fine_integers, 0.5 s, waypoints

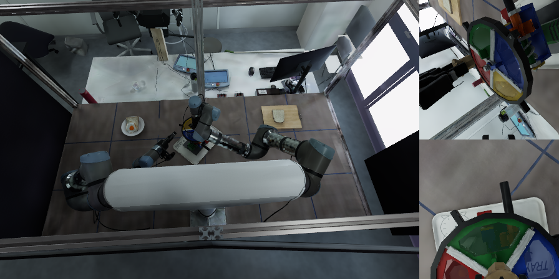R 527 29 325, 0 -2 -100, -60 80 -1, 42. L 457 198 366, 78 -47 -41, -5 61 -79, 22. Camera -192 -6 1651, 42 -3 -91, -7 -100 0
52669,2865,32455,9955,-29715,237,4245,45680,19826,36635,-5460,20759,-9937,2203

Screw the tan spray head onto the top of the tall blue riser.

54070,4055,32356,9978,-29725,204,318,45712,19849,36581,-5457,20767,-9903,2151
